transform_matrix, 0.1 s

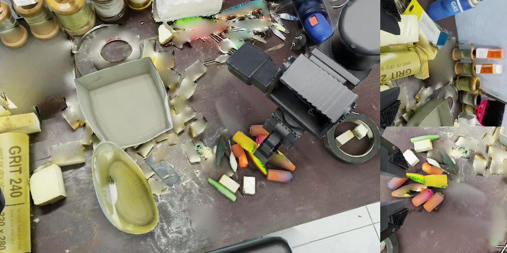R 307 -206 91, 0 0 -100, 51 -86 0, 37. L 374 331 144, 79 -22 -57, -26 -96 0, 82. Camera 167 -3 767, 30 -8 -95, -26 -97 0
right matrix: 0.859 0.513 -0.002 0.307 0.513 -0.859 0.002 -0.206 0.000 -0.003 -1.000 0.091; gripper: 0.037
left matrix: 0.548 -0.264 0.794 0.374 -0.149 -0.965 -0.218 0.331 0.823 0.001 -0.568 0.144; gripper: 0.082

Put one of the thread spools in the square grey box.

right matrix: 0.858 0.514 0.000 0.308 0.514 -0.858 0.003 -0.196 0.002 -0.003 -1.000 0.092; gripper: 0.038
